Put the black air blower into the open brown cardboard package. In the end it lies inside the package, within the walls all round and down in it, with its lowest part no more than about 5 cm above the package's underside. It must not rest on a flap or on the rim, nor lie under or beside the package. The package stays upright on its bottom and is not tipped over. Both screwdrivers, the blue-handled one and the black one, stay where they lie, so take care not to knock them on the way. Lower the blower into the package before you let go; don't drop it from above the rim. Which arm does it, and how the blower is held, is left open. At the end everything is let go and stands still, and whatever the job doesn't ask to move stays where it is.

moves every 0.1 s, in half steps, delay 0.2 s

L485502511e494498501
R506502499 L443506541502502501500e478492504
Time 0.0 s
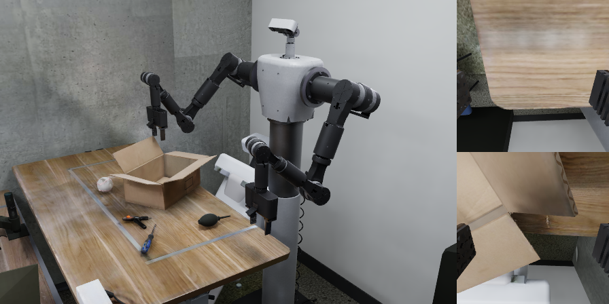C520 R413668765502600501440500580080e444662807 L530697591500600502445498584080e586678626

R506502499 L403514582e460486512
L377516620500504500500e446482519
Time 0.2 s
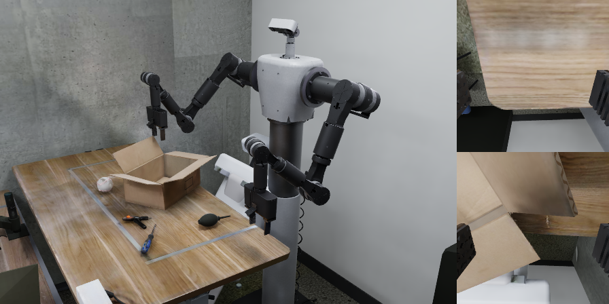C520 R413668765502600501440500580080e444662807 L528698594501600503445498583080e585677627

L372518645501506498500e435476524
L385518654499506497500e436472527
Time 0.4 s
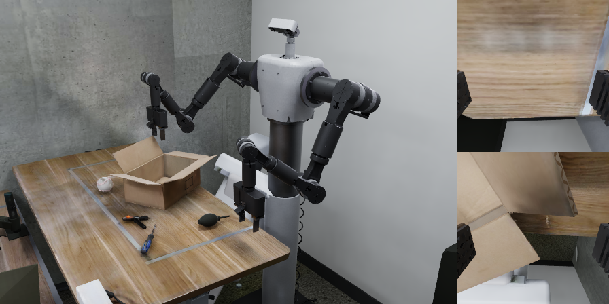C520 R413668765502600501440500580080e444662807 L517701604501600504445498583080e581676629

L408514645497504498500e441474525
L434510617496502499500e454478522
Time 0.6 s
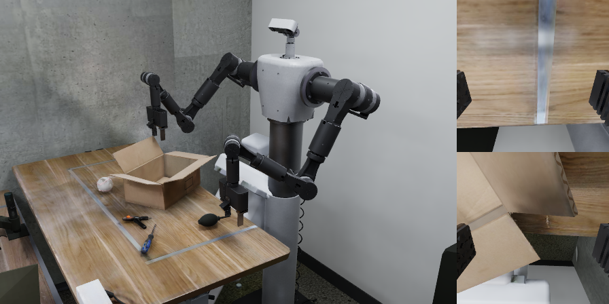C520 R413668765502600501440500580080e444662807 L504703620503600504445498584080e575674631

L462504571e472484512
L485498526e486492503
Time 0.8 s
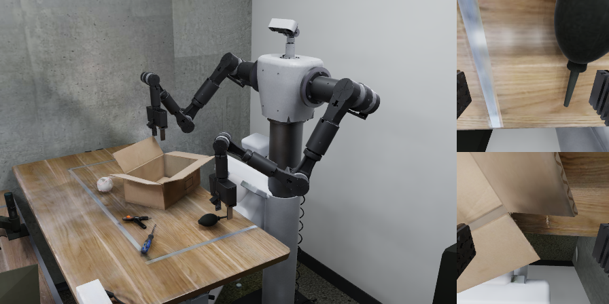C520 R413668765502600501440500580080e444662807 L495705635504600503445499584080e569672634

L495496504
L496496499
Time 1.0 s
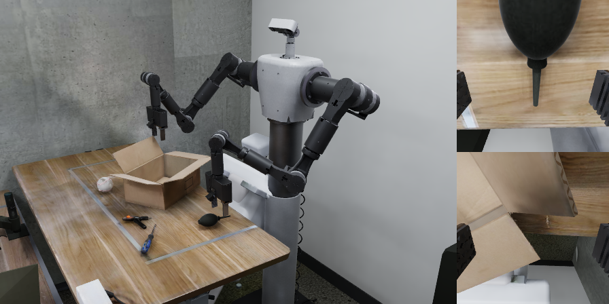C520 R413668765502600501440500580080e444662807 L493706641504600503446500584080e567671636

L497496498
L497496498
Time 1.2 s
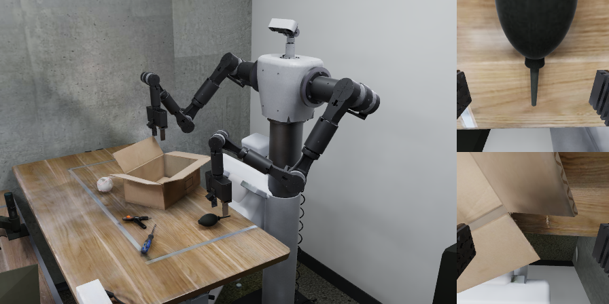C520 R413668765502600501440500580080e444662807 L492706642504600502446500584080e567671636

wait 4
L503512502
L508522506
L512524508
L510524507e515502479
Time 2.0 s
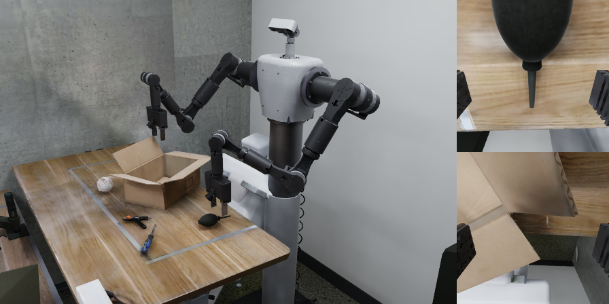C520 R413668765502600501440500580080e444662807 L492707642503600502446500584080e567671636

L509518504e510498471
L508516496498502499460
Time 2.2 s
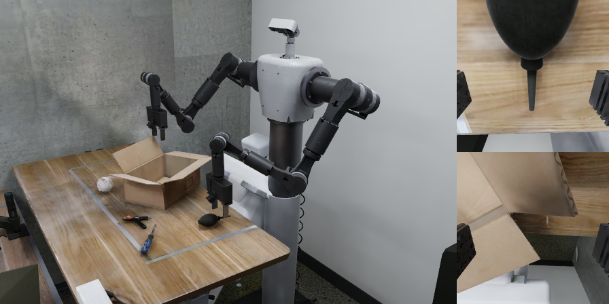C520 R413668765502600501440500580080e444662807 L493709643503600503446499584080e569672635

L503518499498502499460
L503518502499500497473
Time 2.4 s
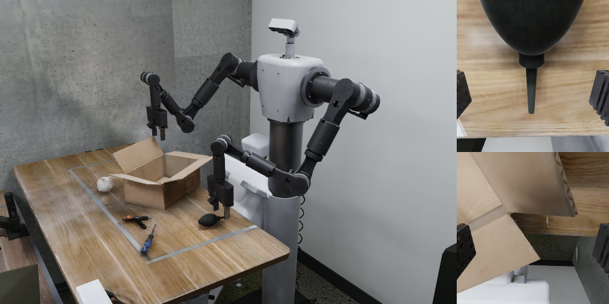C520 R413668765502600501440500580080e444662807 L494711643503600502446500584072e570672633

L503516502501500498491
L503514502e508498481
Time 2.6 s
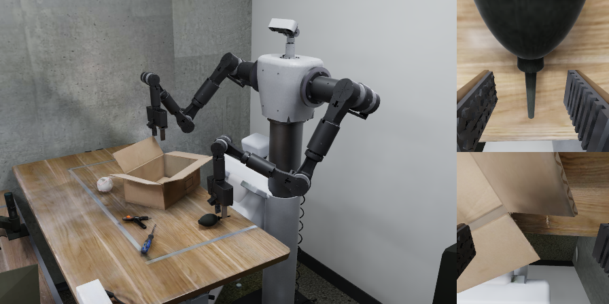C520 R413668765502600501440500580080e444662807 L494713643503600502447500585043e571672632

L504514501e507498478
L505512496
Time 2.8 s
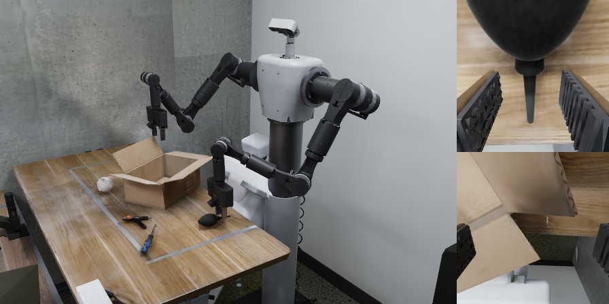C520 R413668765502600501440500580080e444662807 L494714644504600503447500585038e571673632

L503506499500500500463
L502502501500500500463
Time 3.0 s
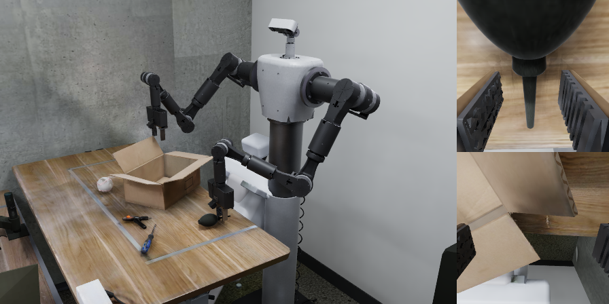C520 R413668765502600501440500580080e444662807 L495716644504600503447500585037e572672630

L500500500500500500480
hold
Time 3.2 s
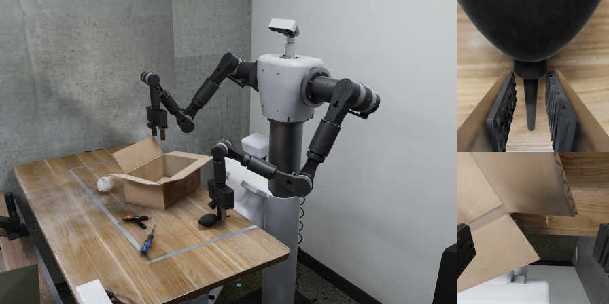C520 R413668765502600501440500580080e444662807 L495716644504600503447500585012e572672630

hold
hold
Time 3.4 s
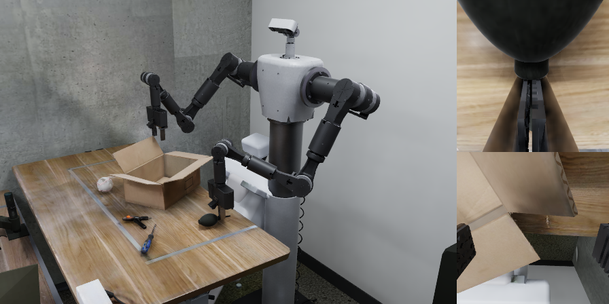C520 R413668765502600501440500580080e444662807 L495716644504600503447500585002e572672630

hold
L500488500
L500476500
L498472499
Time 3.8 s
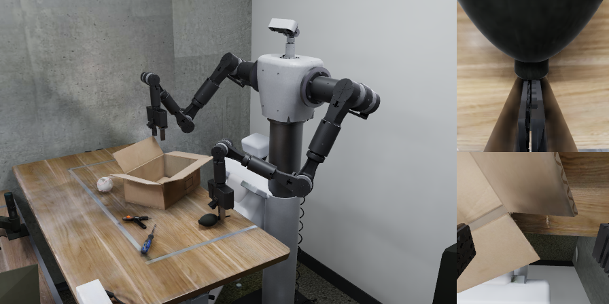C520 R413668765502600501440500580080e444662807 L495716644504600503447500585002e572672630

L498474499e491488484
L497486501e496490485
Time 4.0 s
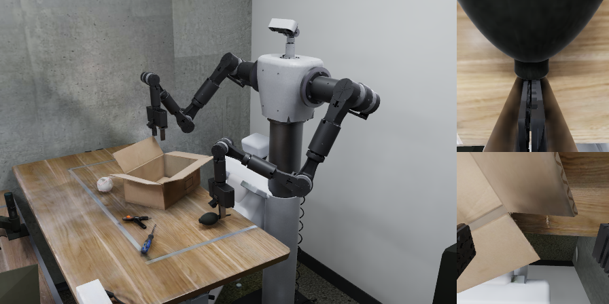C520 R413668765502600501440500580080e444662807 L495714644504600502447500585002e571672630

L499496497
hold
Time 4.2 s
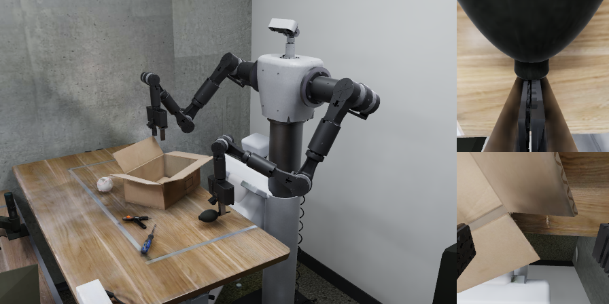C520 R413668765502600501440500580080e444662807 L495711644504600503447499585002e571671629

hold
hold
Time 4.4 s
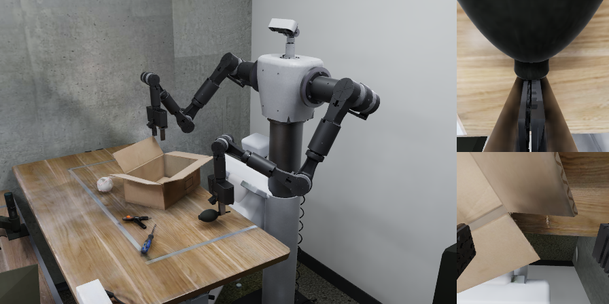C520 R413668765502600501440500580080e444662807 L495711644504600503447500585002e570671628

L469472513505494511499e488496511
L399394538518474537499e460484538
L340300558534456560499e429468568
L332246558546450568499e416454583
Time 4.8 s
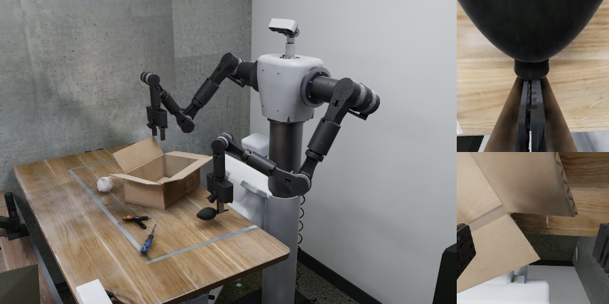C520 R413668765502600501440500580080e444662807 L489706646497600506442493581002e568670630

L367254542548454562499e426452583
L425332521535470541499e453466558
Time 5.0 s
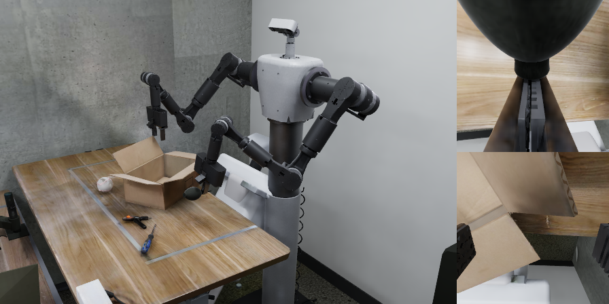C520 R413668765502600501440500580080e444662807 L472683651471594517432468566002e561666637

L473428511515490517499e480484525
L496486502
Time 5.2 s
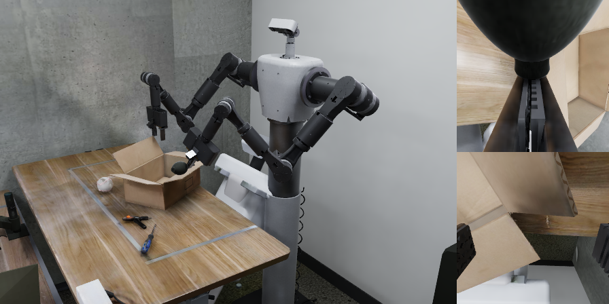C520 R413668765502600501440500580080e444662807 L459659654450583525432445549002e554662644

hold
hold
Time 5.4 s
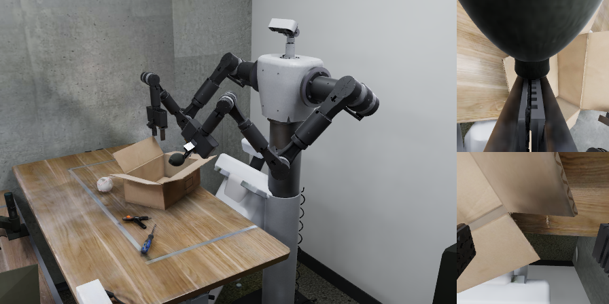C520 R413668765502600501440500580080e444662807 L457654655445580526434440545002e553660647

hold
L495500507e497496501
L483500525506500499499e494494498
L469502549512500496499e489488498
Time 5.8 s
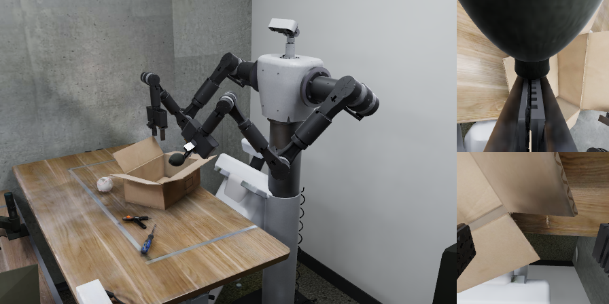C520 R413668765502600501440500580080e444662807 L457654655445579526434440545002e553660647

L457506570518498495499e486484495
L451512590522496493499e485482494
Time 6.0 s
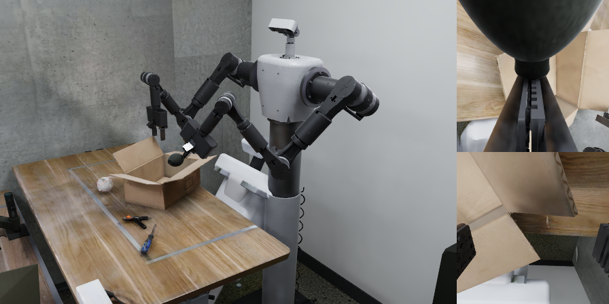C520 R413668765502600501440500580080e444662807 L455654659446579529433439542002e552660647

L450518606526496491499e482480495
L450524616531492487499e479476495
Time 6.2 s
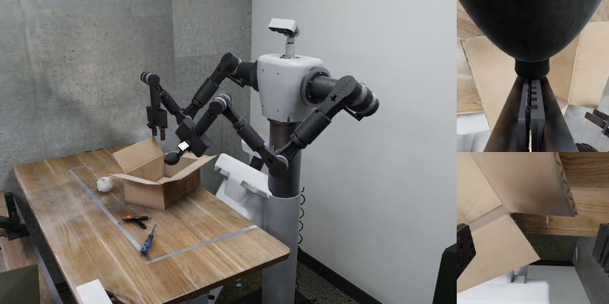C520 R413668765502600501440500580080e444662807 L450655667447577534431437536002e551658646

L454534621534488479499e476472496
L458544622535486473499e475468498
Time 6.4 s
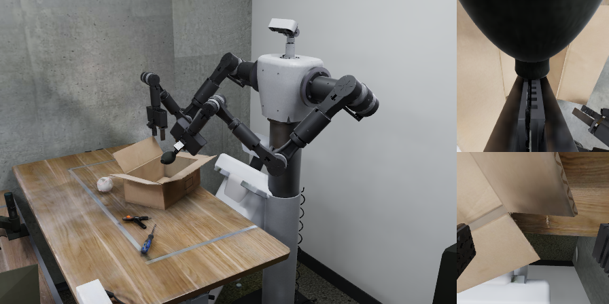C520 R413668765502600501440500580080e444662807 L444657680449575542428436526002e549656646

L463550615536480472499e475466498
L466558603537474467499e476466496
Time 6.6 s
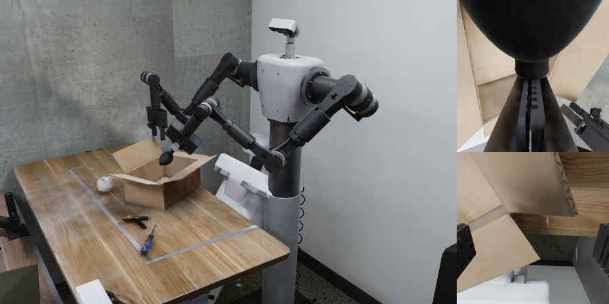C520 R413668765502600501440500580080e444662807 L439661693453573550421440513002e546653645

L469566585535470463499e475464498
L466570564533466462499e477462499
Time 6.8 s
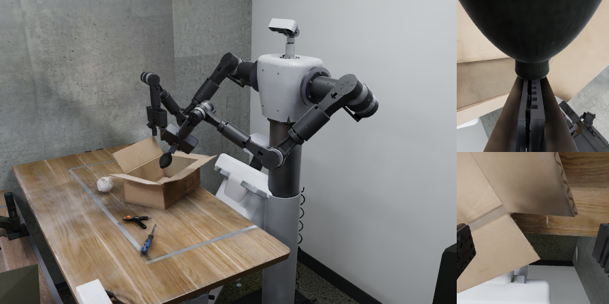C520 R413668765502600501440500580080e444662807 L435666706456570557414449497002e544649645

L465570544530462463499e477464499
L464572521528458463499e480466501
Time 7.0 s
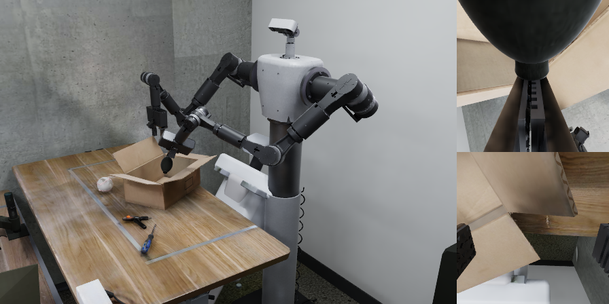C520 R413668765502600501440500580080e444662807 L431673715459567562409463479002e541646645

L462568503525456466499e483468500
L461562486522456471499e484472499
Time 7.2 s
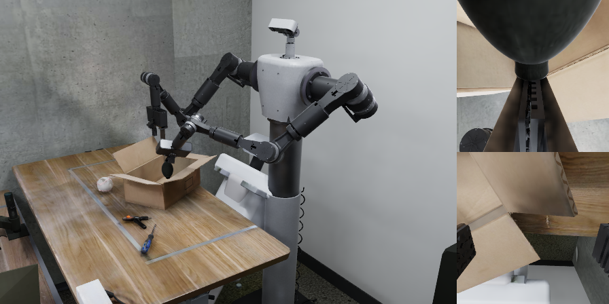C520 R413668765502600501440500580080e444662807 L427681720458565563410481461002e539642645

L462552474519460476499e487474498
L465546466515464481499e490478500
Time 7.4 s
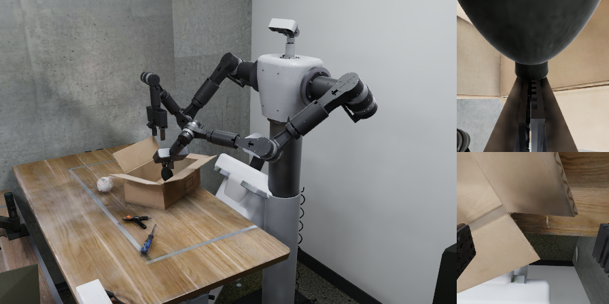C520 R413668765502600501440500580080e444662807 L423688720455564562417496444002e537639645

L470534465512468486499e493482500
L477524470510476490499e494488498
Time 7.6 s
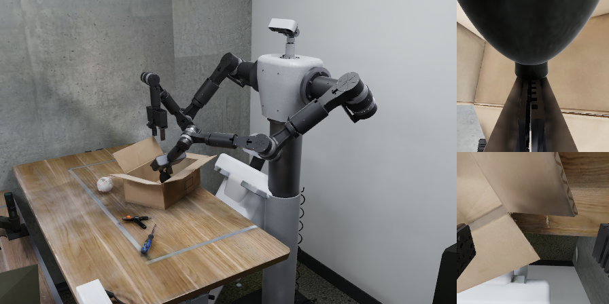C520 R413668765502600501440500580080e444662807 L419693717452564560426508433002e536636645

L488514482503488495499e496492502
L496504492e497496501
